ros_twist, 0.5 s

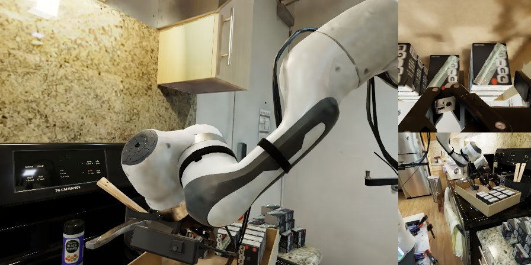R 605 -11 63, 5 -72 -69, 100 7 0, 64. Camera 330 532 325, 46 -89 0, -89 -46 5

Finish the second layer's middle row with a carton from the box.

twist: {linear: {x: 0.006, y: 0.002, z: -0.002}, angular: {x: 0.00, y: 0.00, z: 0.00}}
gripper: {position: 0.063}
